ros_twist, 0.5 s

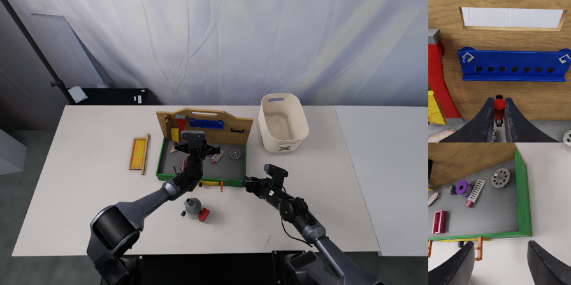R 275 -164 169, 61 34 -71, -10 -86 -50, 53. L 444 28 207, 90 -11 -43, -12 -99 1, 10. Camera -7 -1 988, 48 -3 -88, -2 -100 2

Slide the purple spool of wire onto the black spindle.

right_twist: {linear: {x: 0.111, y: 0.090, z: -0.013}, angular: {x: -0.30, y: 0.17, z: 0.10}}
right_gripper: {position: 0.054}
left_twist: {linear: {x: -0.070, y: 0.107, z: -0.003}, angular: {x: 0.00, y: 0.03, z: 0.00}}
left_gripper: {position: 0.000}
